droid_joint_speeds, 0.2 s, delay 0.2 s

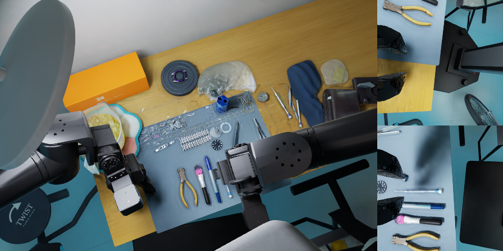R joints -90 -42 118 -129 30 -1 69, 299 -87 50, 12 1 -99, -10 100 0, 32. L joints -90 51 -118 -106 5 -24 -69, 263 150 58, -43 -12 -89, -26 97 -1, 32. Camera 194 39 960, 26 -5 -96, -19 -98 0

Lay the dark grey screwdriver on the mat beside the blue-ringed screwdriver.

[0.15, -0.18, -0.32, 0.48, -0.65, 0.34, 0.03, 0.65, 0.00, 0.00, 0.00, 0.00, 0.00, 0.00, 0.00, 0.66]
